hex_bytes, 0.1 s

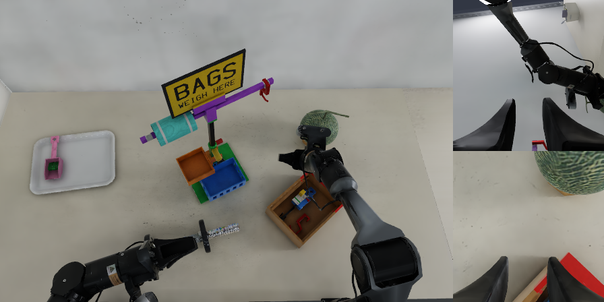R 222 916 409, -1 90 44, 99 6 -10, 32. L -72 690 126, 95 -7 30, 4 99 11, 23. Camera 1046, 0 90 43, 100 0 0

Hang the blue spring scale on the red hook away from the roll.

7C081F8117E57888B4B1A800800800800800800C58
